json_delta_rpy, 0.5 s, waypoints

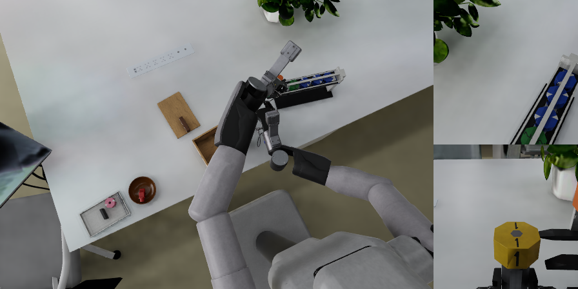R 585 -152 80, 97 -19 -17, -19 -98 1, 25. L 588 -210 217, 28 -65 -71, -92 -40 0, 23. Camera 283 172 1120, 20 -9 -98, -41 -91 0

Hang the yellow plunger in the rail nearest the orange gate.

{"right": {"position": {"x": 8.3, "y": -6.0, "z": 2.0}, "rotation": {"roll": 0.3, "pitch": 0.6, "yaw": 0.2}, "grip": 0.16}, "left": {"rotation": {"roll": -0.4, "pitch": -0.4, "yaw": 0.3}, "grip": 0.12}}
